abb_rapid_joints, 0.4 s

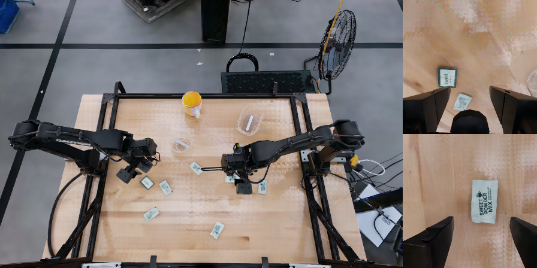R joints 8 96 64 -47 -1 8, -43 -132 73, -2 19 -98, 100 -1 -2, 50. L joints 2 69 43 -52 3 36, -9 240 79, -4 -21 -98, 81 -58 9, 55. Camera -295 4 1025, 41 1 -91, 1 -100 -1
T_ROB_R: MoveAbsJ [8.0,95.7,63.8,-46.7,-0.6,8.3], vmax, fine, tool0;
T_ROB_R: g_MoveTo 49.5;
T_ROB_L: MoveAbsJ [1.5,69.1,42.5,-51.7,2.9,36.2], vmax, fine, tool0;
T_ROB_L: g_MoveTo 54.8;

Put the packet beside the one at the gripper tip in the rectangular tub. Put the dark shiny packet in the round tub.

T_ROB_R: MoveAbsJ [7.6,100.7,68.5,-50.7,-0.5,8.4], vmax, fine, tool0;
T_ROB_R: g_MoveTo 49.2;
T_ROB_L: MoveAbsJ [-0.6,74.0,44.8,-53.7,1.7,37.1], vmax, fine, tool0;
T_ROB_L: g_MoveTo 53.6;
